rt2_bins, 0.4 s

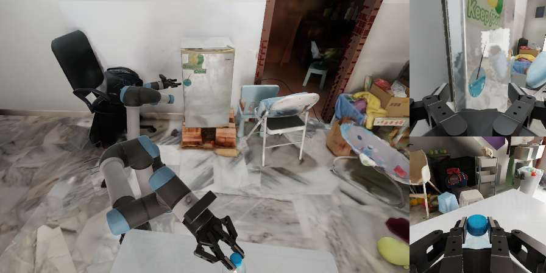R 524 -655 1001, 74 -58 -34, -61 -79 0, 28. L 106 912 751, 82 58 -5, 58 -82 2, 85. Camera 468 -908 1589, -5 78 -62, 100 7 0

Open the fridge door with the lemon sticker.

0 128 128 128 128 128 128 254 126 131 128 129 127 125 0
